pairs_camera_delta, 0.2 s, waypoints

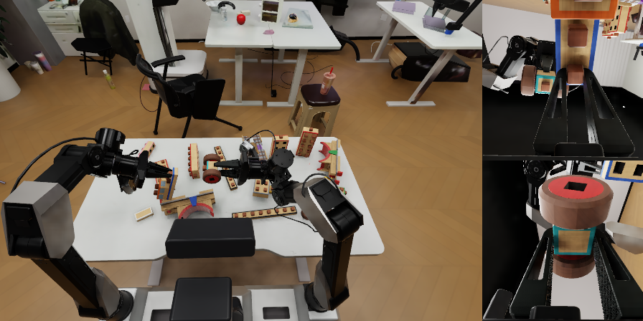R -69 24 635, -99 -3 -17, -15 63 76, 31. L -225 39 665, 86 21 46, -21 -69 69, 13. Camera 804, 1 -63 -78

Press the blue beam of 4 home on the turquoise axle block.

R: position x=+0 y=+0 z=+1 grip=-31 | L: position x=+35 y=-14 z=-33 rotation rx=+6.0 ry=+9.6 rz=-2.0 grip=-13
